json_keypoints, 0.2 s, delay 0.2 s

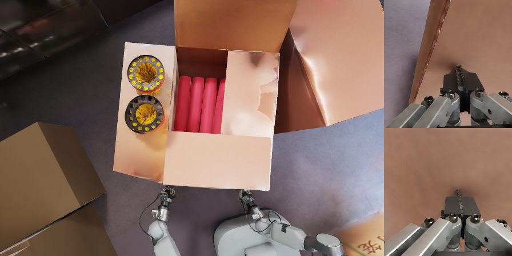R 427 33 400, 93 18 -31, 28 -91 32, 0. L 553 428 484, 77 -43 -47, -27 -89 38, 0. Camera 723 268 1794, 8 -2 -100, -24 -97 0
{"right": {"points": [314.9, 11.2, 437.1, 424.3, 41.9, 397.1, 429.8, 23.7, 403.4]}, "left": {"points": [461.6, 479.7, 541.1, 550.8, 418.8, 487.9, 556.2, 436.5, 480.4]}}

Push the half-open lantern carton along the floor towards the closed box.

{"right": {"points": [308.1, 15.3, 434.3, 417.4, 45.6, 394.0, 423.0, 27.5, 400.4]}, "left": {"points": [458.4, 482.9, 539.0, 547.5, 421.8, 485.8, 553.0, 439.5, 478.3]}}
